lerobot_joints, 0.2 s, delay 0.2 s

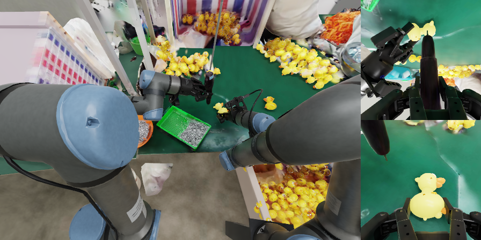R joints -59 -124 -134 34 91 -6, 563 -118 25, 60 39 -70, 57 -82 4, 53. L joints -88 -112 -119 -13 34 -125, 575 -31 172, 28 -82 -50, 94 35 -5, 33. Camera 76 0 760, 49 12 -86, 13 -99 -7
{"right_j1.pos": -59.3, "right_j2.pos": -124.0, "right_j3.pos": -133.9, "right_j4.pos": 33.8, "right_j5.pos": 91.4, "right_j6.pos": -5.9, "right_grip.pos": 61, "left_j1.pos": -88.3, "left_j2.pos": -112.3, "left_j3.pos": -119.0, "left_j4.pos": -12.7, "left_j5.pos": 34.3, "left_j6.pos": -124.6, "left_grip.pos": 37}

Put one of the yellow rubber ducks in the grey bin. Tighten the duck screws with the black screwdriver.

{"right_j1.pos": -59.3, "right_j2.pos": -124.0, "right_j3.pos": -133.9, "right_j4.pos": 33.8, "right_j5.pos": 91.4, "right_j6.pos": -5.9, "right_grip.pos": 15, "left_j1.pos": -91.0, "left_j2.pos": -122.3, "left_j3.pos": -114.7, "left_j4.pos": 0.0, "left_j5.pos": 26.1, "left_j6.pos": -139.1, "left_grip.pos": 0}
